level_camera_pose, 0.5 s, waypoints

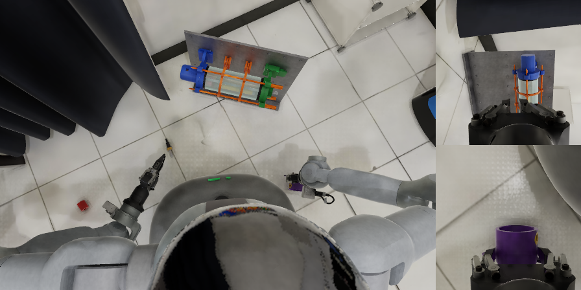R 340 1218 69, 6 100 -3, -99 7 13, 68. L -184 947 133, 44 22 87, 8 -97 21, 14. Camera 1268, 0 98 18, 100 0 0
R585805267506600497401507513068 L454737283544522587508403521014

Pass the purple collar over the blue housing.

R540795286509599495401510506028 L454737283544522587508403521015
